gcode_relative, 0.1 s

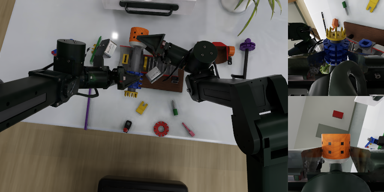R 509 42 226, 35 94 3, 24 -5 -97, 53. L 398 65 204, 25 -80 -55, 25 60 -76, 56. Camera 207 12 773, 24 2 -97, 7 -100 0

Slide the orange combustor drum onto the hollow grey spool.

T1 G91 G1 X-2.6 Y0.2 Z-1.0 A0.0 B0.0 C0.0 S12.0
T2 G91 G1 X-0.3 Y0.1 Z-0.5 A0.0 B0.0 C0.0 S14.8
